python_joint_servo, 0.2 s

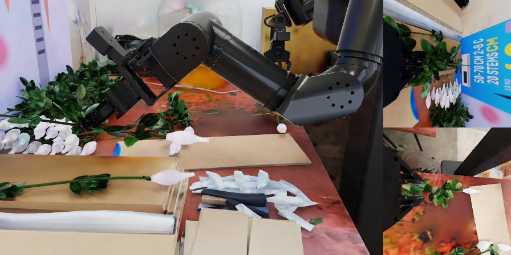R joints 91 -41 -46 -134 17 -4 59, 77 -392 117, 1 26 -97, 100 -3 0, 30. L joints -13 16 -3 -110 27 72 10, 569 244 172, 76 -7 -65, -10 -99 -1, 7. Camera 319 1005 452, 4 -94 -34, -100 -4 0
right.servo_j([1.595, -0.716, -0.806, -2.344, 0.305, -0.067, 1.031])
right.gripper.move(0.030)
left.servo_j([-0.218, 0.287, -0.046, -1.926, 0.466, 1.261, 0.182])
left.gripper.move(0.007)

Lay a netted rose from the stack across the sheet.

right.gripper.move(0.031)
left.servo_j([-0.147, 0.304, -0.093, -2.056, 0.494, 1.286, 0.158])
left.gripper.move(0.004)
